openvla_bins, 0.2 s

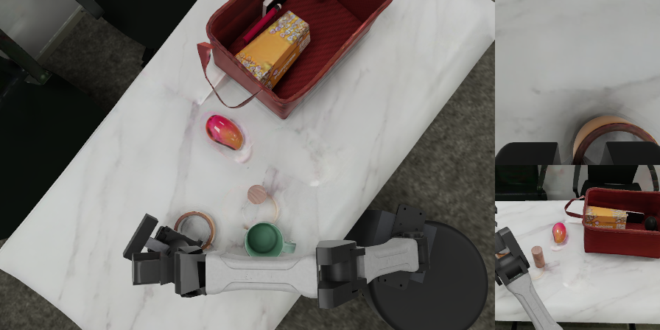R -145 195 895, -35 -10 93, 49 -87 9, 8. Camera 944, 0 -10 -99

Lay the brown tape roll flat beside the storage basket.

128 127 126 128 127 128 0
